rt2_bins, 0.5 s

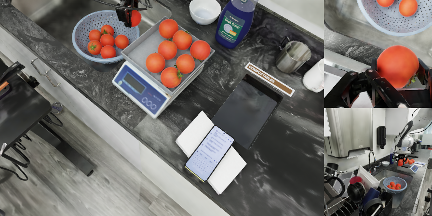R 529 -317 124, 3 0 -100, 93 38 2, 58. Camera 135 -717 672, 35 22 -91, 63 -78 6

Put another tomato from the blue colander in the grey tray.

0 124 74 138 128 127 156 201
